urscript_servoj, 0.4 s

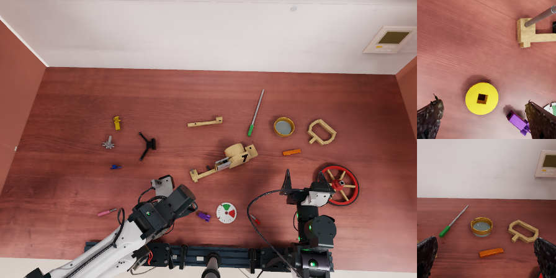R joints -4 0 1 -5 0 -2, 245 -262 190, 99 -6 -9, -6 -100 3, 93. L joints -46 56 31 -47 -12 -65, 161 132 88, 37 -7 -93, 31 -93 20, 78. Camera 47 17 934, 38 2 -93, 4 -100 -1
servoj([-0.0678, 0.0039, 0.0150, -0.0922, -0.0015, -0.0284]) # right
rq_move(0) # right
servoj([-0.7960, 0.9736, 0.5382, -0.8246, -0.2180, -1.1258]) # left
rq_move(41) # left

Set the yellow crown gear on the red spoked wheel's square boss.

servoj([-1.0051, 1.2692, 0.7114, -0.9874, -0.2718, -1.5165]) # left
rq_move(45) # left
